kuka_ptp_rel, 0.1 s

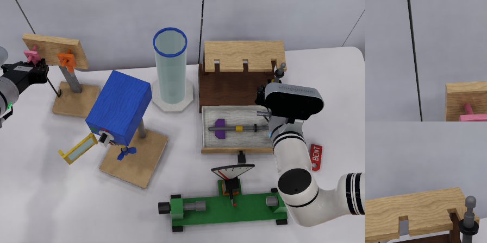R joints 56 90 14 85 -2 -70 -56, 526 -205 149, 85 -14 -51, -18 -98 -4, 16. L joints -53 -65 -17 -60 -2 0 78, 600 300 196, 78 -19 -60, -24 -97 0, 14. Camera 133 33 914, 39 -4 -92, -9 -100 0

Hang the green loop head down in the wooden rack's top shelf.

R: PTP_REL {A1 0.14, A2 0.95, A3 -0.60, A4 -1.15, A5 -0.65, A6 -0.59, A7 -0.16}
R: GRIP(0.4)
L: GRIP(0.0)
